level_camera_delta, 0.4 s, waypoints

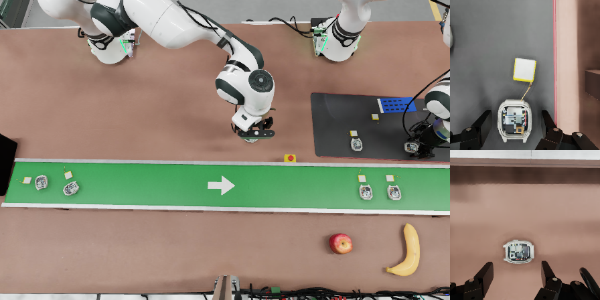R 91 980 427, 0 100 0, -100 0 -2, 64. L 747 1041 374, 0 100 0, -10 0 -99, 65. Camera 1055, -1 94 33, 100 2 0

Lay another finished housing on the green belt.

R500500500500500500501 L498498502501500500436
